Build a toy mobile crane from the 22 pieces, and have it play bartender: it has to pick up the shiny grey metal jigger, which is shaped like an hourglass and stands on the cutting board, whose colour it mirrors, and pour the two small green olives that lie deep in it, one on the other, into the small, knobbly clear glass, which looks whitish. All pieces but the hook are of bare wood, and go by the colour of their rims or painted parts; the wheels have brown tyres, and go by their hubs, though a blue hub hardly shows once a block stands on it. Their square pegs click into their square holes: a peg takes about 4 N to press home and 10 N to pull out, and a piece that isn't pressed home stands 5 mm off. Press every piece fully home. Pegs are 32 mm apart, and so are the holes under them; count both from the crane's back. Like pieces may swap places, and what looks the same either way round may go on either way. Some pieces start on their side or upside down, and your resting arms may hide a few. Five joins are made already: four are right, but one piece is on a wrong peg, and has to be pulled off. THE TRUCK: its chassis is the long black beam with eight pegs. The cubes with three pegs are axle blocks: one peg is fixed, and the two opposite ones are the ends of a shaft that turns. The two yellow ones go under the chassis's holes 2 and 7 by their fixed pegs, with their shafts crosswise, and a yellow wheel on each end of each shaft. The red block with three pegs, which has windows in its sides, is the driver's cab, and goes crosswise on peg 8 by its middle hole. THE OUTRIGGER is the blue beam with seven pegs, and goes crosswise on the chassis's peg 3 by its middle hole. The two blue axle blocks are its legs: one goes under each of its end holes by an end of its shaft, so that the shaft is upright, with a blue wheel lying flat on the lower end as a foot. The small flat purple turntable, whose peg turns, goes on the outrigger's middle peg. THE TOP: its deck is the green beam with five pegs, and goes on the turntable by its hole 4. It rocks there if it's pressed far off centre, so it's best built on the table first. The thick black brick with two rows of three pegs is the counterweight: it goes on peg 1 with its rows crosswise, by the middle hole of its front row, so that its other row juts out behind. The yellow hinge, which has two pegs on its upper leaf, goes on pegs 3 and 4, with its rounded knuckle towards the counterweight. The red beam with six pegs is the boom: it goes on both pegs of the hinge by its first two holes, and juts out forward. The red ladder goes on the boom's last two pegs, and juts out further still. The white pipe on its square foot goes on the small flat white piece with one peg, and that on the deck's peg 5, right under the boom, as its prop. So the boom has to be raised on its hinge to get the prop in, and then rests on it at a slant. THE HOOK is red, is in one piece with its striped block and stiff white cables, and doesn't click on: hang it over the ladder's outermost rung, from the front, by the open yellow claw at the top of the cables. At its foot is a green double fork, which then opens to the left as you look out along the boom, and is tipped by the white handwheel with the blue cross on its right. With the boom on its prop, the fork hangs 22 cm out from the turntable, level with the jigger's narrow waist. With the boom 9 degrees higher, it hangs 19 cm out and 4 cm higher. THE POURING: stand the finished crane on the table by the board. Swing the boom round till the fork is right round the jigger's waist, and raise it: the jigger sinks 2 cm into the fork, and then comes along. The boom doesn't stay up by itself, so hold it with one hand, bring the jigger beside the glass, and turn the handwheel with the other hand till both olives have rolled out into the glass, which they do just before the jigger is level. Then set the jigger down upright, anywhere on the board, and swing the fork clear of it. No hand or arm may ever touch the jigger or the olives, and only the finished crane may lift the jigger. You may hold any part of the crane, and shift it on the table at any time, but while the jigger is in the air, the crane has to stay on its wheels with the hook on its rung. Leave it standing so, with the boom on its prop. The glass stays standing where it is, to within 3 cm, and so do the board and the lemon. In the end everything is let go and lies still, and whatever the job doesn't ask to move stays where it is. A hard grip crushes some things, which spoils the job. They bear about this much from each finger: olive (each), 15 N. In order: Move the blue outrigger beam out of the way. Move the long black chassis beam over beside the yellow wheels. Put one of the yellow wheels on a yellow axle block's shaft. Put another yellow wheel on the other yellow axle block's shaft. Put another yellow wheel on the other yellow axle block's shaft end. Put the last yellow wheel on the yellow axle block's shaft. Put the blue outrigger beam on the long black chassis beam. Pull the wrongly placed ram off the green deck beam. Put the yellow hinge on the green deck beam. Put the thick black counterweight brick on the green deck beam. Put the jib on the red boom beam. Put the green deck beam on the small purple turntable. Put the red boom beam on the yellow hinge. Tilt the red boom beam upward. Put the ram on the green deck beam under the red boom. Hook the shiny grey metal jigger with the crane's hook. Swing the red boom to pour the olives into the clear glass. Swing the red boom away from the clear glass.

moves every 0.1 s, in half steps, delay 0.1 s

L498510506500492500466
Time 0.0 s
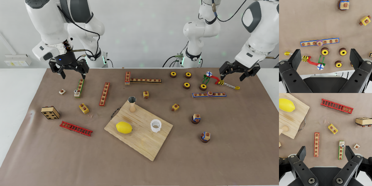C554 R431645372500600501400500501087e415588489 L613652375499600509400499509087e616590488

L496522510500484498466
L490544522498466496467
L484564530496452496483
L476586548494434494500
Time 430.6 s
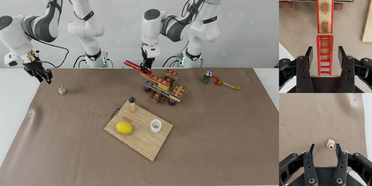C554 R376674393500600501404500527049e407586506 L516682420499600503446502416049e604589498

R504504502
R504504502
R504506502
R502504502
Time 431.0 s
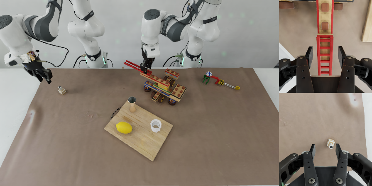C554 R376675393500600501404500527049e407586507 L516682420499600503446502416049e604589498

hold
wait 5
R502502496
R500502496 L500514500
L500528502498500498500
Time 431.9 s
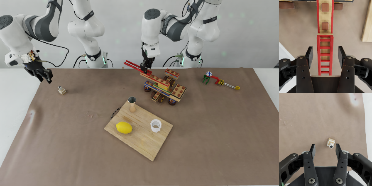C554 R376675393500600501404500527049e407586507 L516681420499600503446501416049e605589498

L500542502
L498552502
L496546496
L494544494
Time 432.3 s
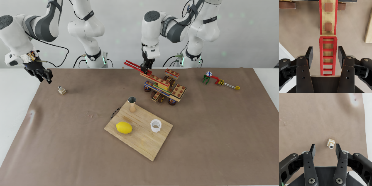C554 R376675393500600500404500527049e407586507 L517685421500600503445503416049e604589498

L492542490
L490542490
L490540490
L490540490
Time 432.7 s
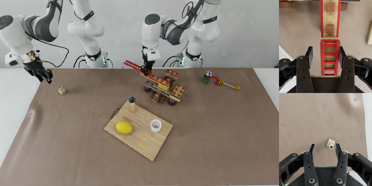C554 R376675393500600500404500527049e407586507 L517688422500600503445502416049e604589498

L490538490
L490538488
L490536488
L490530488
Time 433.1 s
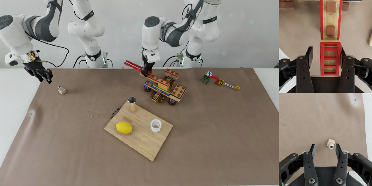C554 R376675393500600500404500527049e407586507 L517691422500600503445502416049e603589497

L490526490
L490522490
L492520490
L490520490
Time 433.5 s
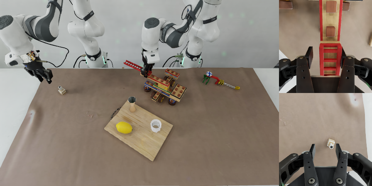C554 R376675393500600500404500527049e407586507 L517692422500600503445503416049e603589497

L492520490
L492518490496500498460
L496512492496500498460
L498506494496500498460
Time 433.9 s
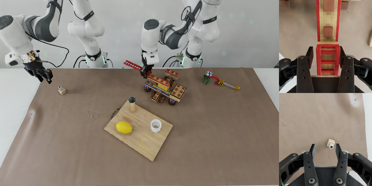C554 R376675393500600500404500527049e407586507 L516695421499600502446501416033e602589496

L500500496498500498468
L502498496498502498468
L502498496498502498468
L502498496
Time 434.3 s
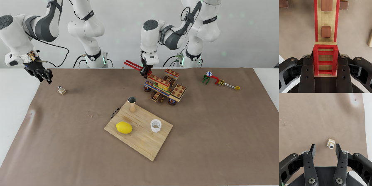C554 R376675393500600500404500527049e407586507 L516695421499600502446501416032e602589496

L502498496
L502498496
L502498496
L502498496
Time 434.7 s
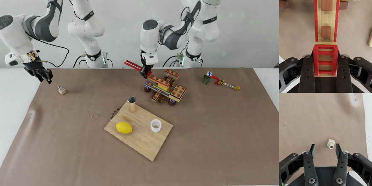C554 R376675393500600500404500527049e407586507 L516695420500600501445501416032e602589496

L502498496
L502498496
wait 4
L498494500504498504490
L496488500506496508490
L494484500508494512490
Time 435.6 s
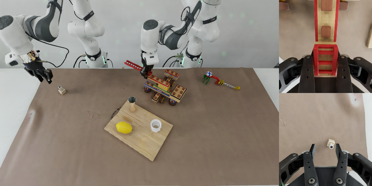C554 R376675393500600500404500527049e407586507 L517694419500600501446500416032e602589496

L492478502510494516490
L492476504512494518490
L492472506514496520490
L492470508514496520490
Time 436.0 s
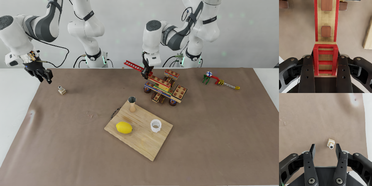C554 R376675393500600500404500527049e407586507 L517693417495600503450501413032e602589495

L492468510514496522490
L494466512512496522490
L496466514512498522490
L498466514512498522490
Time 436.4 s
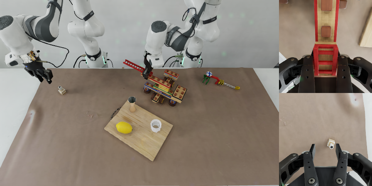C554 R376675393500600500404500527049e407586507 L516690415488599507454501411032e603589495

L498466514512496524490
L500464514512496524490
L500466514512496524490
L502466514512498524490
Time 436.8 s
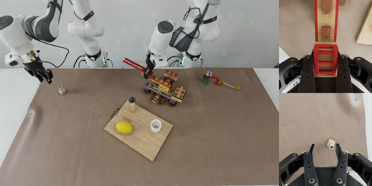C554 R376675393500600500404500527049e407586507 L516687414480598510458501409032e605589496

L502466516512498524490
L504466516510498524490
L504468516510496522490
L506468516510496524490
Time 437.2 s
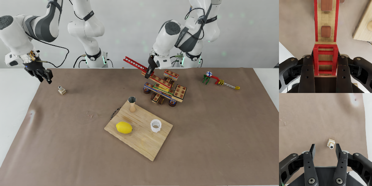C554 R376675393500600500404500527049e407586507 L516684412473595512461501408032e606589496

L506468518510496524490
L508468518510498524490
L508468520508498524490
L510468520508496524490
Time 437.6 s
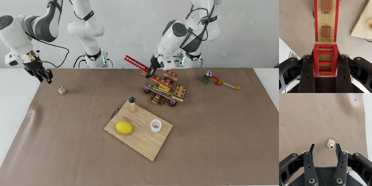C554 R376675393500600500404500527049e407586507 L517681411466593515464502407032e608589496

L510468518508496526490
L512468518508496526490
L512468520506496526490
L512470520506496526490
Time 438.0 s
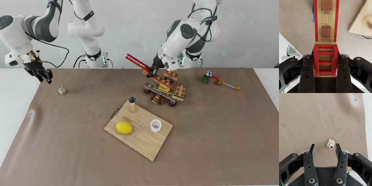C554 R376675393500600500404500527049e407586507 L518679409458589516468502405032e609588497

L514470520506496526490
L514470518506496526490
L514472518506496524490
L514472518506496524490
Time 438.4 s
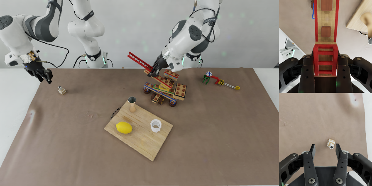C554 R376675393500600500404500527049e407586507 L519676408450585516471502404032e611588498

L516472518504496524490
L516472518504494526490
L518472520504494526490
L518472520504494526490
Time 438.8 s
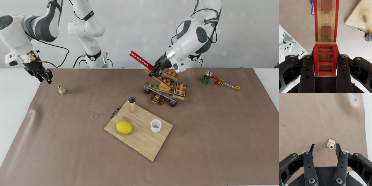C554 R376675393500600500404500527049e407586507 L520673407443581516475502403032e613588499

L518474520504494526490
L518474520504494526490
L518476520502494526490
L520476520502494524490
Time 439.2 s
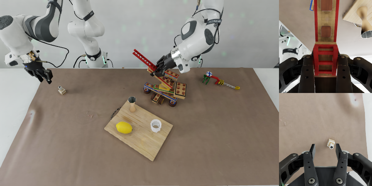C554 R376675393500600500404500527049e407586507 L522671406437576515478502402032e615588500

L520476520502494524490
L520478520502494524490
L520478518502494526490
L520478520502494524490
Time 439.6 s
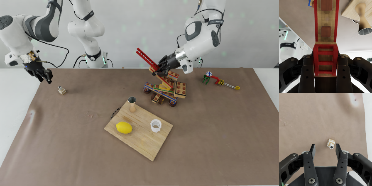C554 R376675393500600500404500527049e407586507 L524669405431571514482502402032e617587501

L520480520500496524490
L516484522500498520490
L512486524500498516490
L508490524500500512490
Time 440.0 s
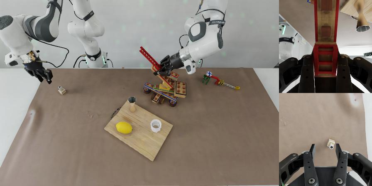C554 R376675393500600500404500527049e407586507 L525668405427567513484502401032e618587502

L508490524498500512490
L506490522498500510490
L506490522498500510490
L506492522500500510490
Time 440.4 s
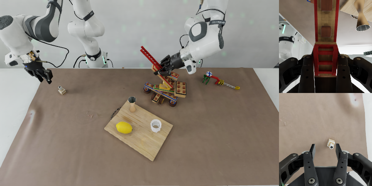C554 R376675393500600500404500527049e407586507 L526667405425565513484501401032e619587503

L502494518500500506490
L498496512
L494498508
L490498502
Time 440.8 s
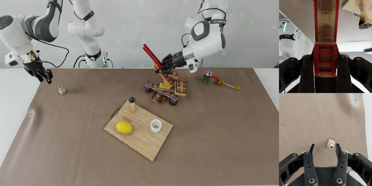C554 R376675393500600500404500527049e407586507 L527667408424563513484500401032e621587506

L490498498
L492498494
L494498494
L494498492
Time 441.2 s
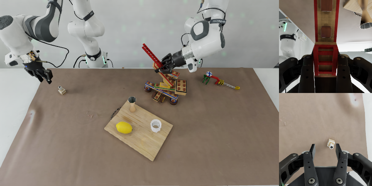C554 R376675393500600500404500527049e407586507 L527667409424563513484500401032e621587506

L496498492
L496498492
L496498492
L496498492
L496498492
L496498492
L496498494
L496498494
L498498494
L498498496
hold
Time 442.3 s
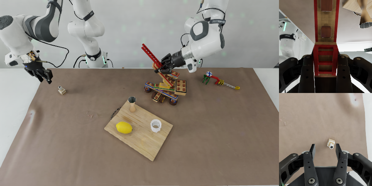C554 R376675393500600500404500527049e407586507 L526667408424563513484500401032e621587505

hold
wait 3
R500510504506502496500
R498520506512504490500
R492540508524510484500
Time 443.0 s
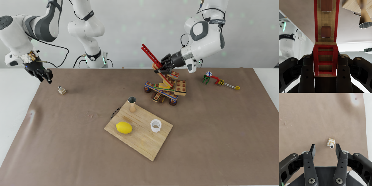C554 R377676394503600503404502528049e407586505 L526667407424563513484500401032e620587505

R486558508534512478500
R478582510550516472500
R472602510560518468500
R466616508570520467500
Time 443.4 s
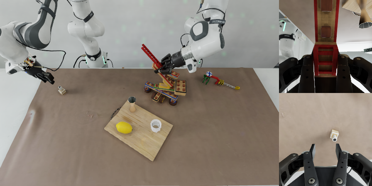C554 R377684399518596523407509536049e405590490 L526667407424563513484501401032e620587505

R462624506576522467500
R460624506576520471500
R460618506574518473500
R466606506566514475500
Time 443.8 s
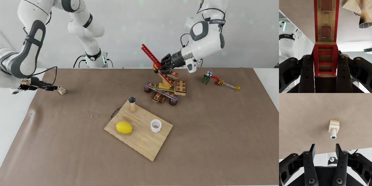C554 R374702403538575554414507550049e400603463 L526667407424563513484501401032e620587505

R470592506558512476500
R480572510544508482500
R490558516534506488500
R500536516520504492500
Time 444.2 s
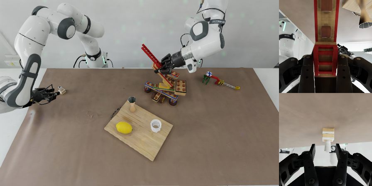C554 R371716406547553571416501555049e394621444 L526667407424563513484501401032e620587505

R508518518508504496500
R506502510
R504494508
R502494508
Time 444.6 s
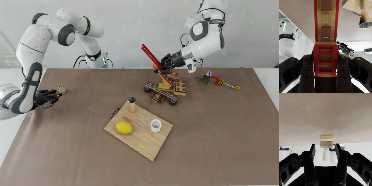C554 R372719408548549573416500555049e393626441 L526667408424563513484501401032e620587505

R502494508
R502494508
R502494508
R502494508
R502494506
R502496506
hold
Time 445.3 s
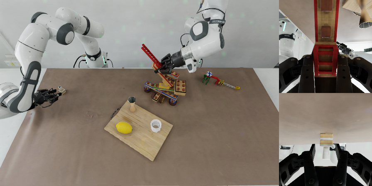C554 R372718408550549571417502556049e392625442 L526666408423563513484501401032e620587505

hold
R500504500
R500504500
R498504500
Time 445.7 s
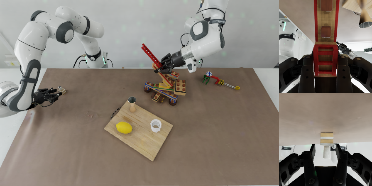C554 R373718409550550571418502557049e392624443 L526666408424563513484501401032e621587505

R496502500
R496502500
R496502500
R496502500
R496502500
R496502500
hold
R496502500
R496502500
hold
R496502500
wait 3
